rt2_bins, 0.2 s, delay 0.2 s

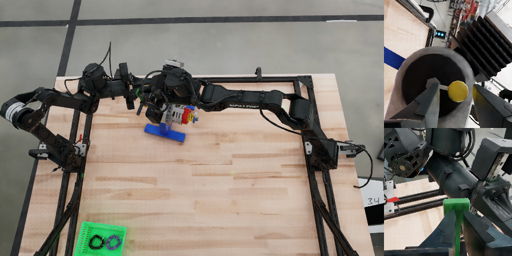R 180 167 247, 27 91 -32, 96 -28 0, 5. L 253 166 179, 21 -97 -12, 25 -7 97, 26. Camera -276 -16 1053, 38 2 -92, 0 -100 -3

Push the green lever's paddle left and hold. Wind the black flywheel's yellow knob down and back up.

0 128 128 128 128 128 128 241 128 128 128 128 128 129 237
